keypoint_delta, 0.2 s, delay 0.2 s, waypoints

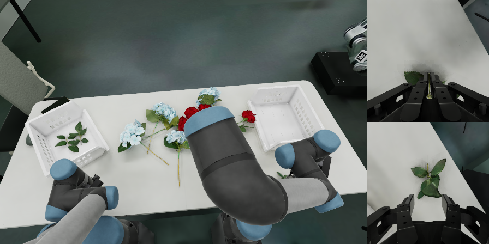R 456 877 326, 0 100 -1, -50 -1 -87, 45. L -430 949 266, -1 100 0, -49 0 -87, 3. Camera 976, -2 82 57, 100 2 0

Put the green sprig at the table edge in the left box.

R501500500502501504497501496 L489403517504501503497501497
